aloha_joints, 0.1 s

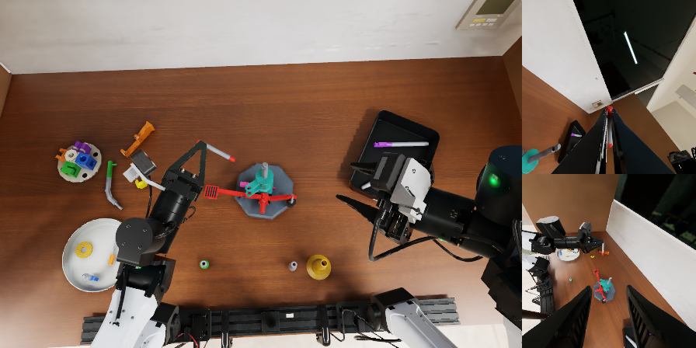R joints 11 59 98 -71 -39 -36, 184 -105 460, 53 75 -40, 85 -47 24, 46. L joints -15 47 24 37 12 -73, 303 127 346, 86 -46 22, -34 -19 92, 7. Camera 30 31 903, 37 -2 -93, -5 -100 0
[-0.263, 0.827, 0.420, 0.645, 0.207, -1.271, 0.08, 0.195, 1.024, 1.707, -1.237, -0.682, -0.635, 0.49]

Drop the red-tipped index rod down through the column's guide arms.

[-0.269, 0.840, 0.445, 0.633, 0.172, -1.354, 0.00, 0.420, 0.990, 1.742, -1.051, -0.336, -0.472, 0.49]
